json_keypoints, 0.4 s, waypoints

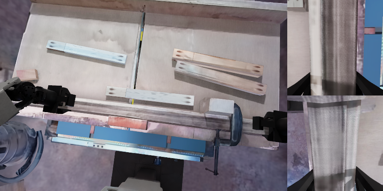R 369 -445 119, -2 17 -99, 100 -2 -2, 54. L 387 320 117, -1 -34 -94, -100 2 0, 54. Camera 294 -47 925, 19 8 -98, 11 -99 -6
{"right": {"points": [371.0, -465.5, 237.8, 332.0, -444.7, 120.2, 405.9, -446.2, 118.7]}, "left": {"points": [387.4, 360.9, 229.9, 349.8, 320.5, 117.1, 423.6, 318.8, 117.3]}}

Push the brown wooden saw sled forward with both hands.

{"right": {"points": [383.1, -466.5, 235.7, 359.5, -445.5, 117.6, 406.6, -446.4, 117.4]}, "left": {"points": [399.4, 361.6, 229.4, 375.5, 319.6, 117.1, 422.2, 318.5, 117.3]}}
